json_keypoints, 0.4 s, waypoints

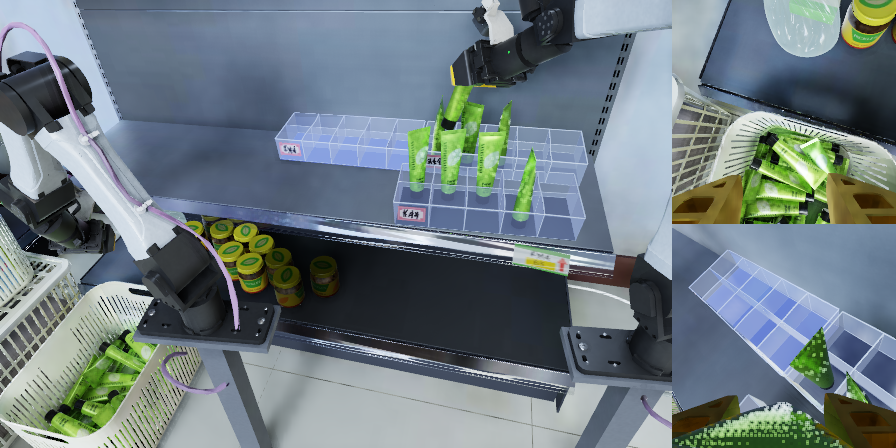R 421 -73 658, 52 63 -58, 59 -75 -30, 38. L 217 658 396, 55 19 -82, 21 -97 -9, 38. Camera -416 1 1016, 75 17 -64, 16 -98 -8
{"right": {"points": [358.5, -149.0, 727.3, 403.6, -51.3, 666.8, 437.6, -94.9, 649.5]}, "left": {"points": [151.1, 634.5, 493.8, 222.6, 629.3, 393.2, 210.6, 686.0, 398.6]}}

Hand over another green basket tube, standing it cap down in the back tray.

{"right": {"points": [348.2, -196.0, 711.5, 409.6, -130.2, 631.5, 419.2, -147.2, 627.3]}, "left": {"points": [107.9, 655.8, 415.3, 168.5, 676.7, 309.8, 141.0, 726.7, 319.8]}}
